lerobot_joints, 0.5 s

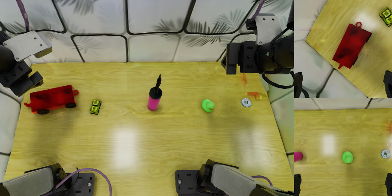R joints -13 74 91 -79 -6 -12, 275 -274 312, 46 1 -89, 1 -100 0, 90. L joints 13 78 85 -77 6 63, 279 278 268, 35 -2 -94, -73 -64 -26, 90. Camera 6 -2 700, 40 -6 -91, -3 -100 5
{"right_j1.pos": -12.9, "right_j2.pos": 74.5, "right_j3.pos": 90.8, "right_j4.pos": -79.3, "right_j5.pos": -6.4, "right_j6.pos": -12.3, "right_grip.pos": 100, "left_j1.pos": 13.0, "left_j2.pos": 78.1, "left_j3.pos": 85.1, "left_j4.pos": -77.3, "left_j5.pos": 5.6, "left_j6.pos": 62.8, "left_grip.pos": 100}

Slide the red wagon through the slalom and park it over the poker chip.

{"right_j1.pos": -12.9, "right_j2.pos": 74.5, "right_j3.pos": 90.8, "right_j4.pos": -79.3, "right_j5.pos": -6.4, "right_j6.pos": -12.3, "right_grip.pos": 100, "left_j1.pos": 13.3, "left_j2.pos": 84.2, "left_j3.pos": 77.7, "left_j4.pos": -71.0, "left_j5.pos": 3.1, "left_j6.pos": 74.4, "left_grip.pos": 100}
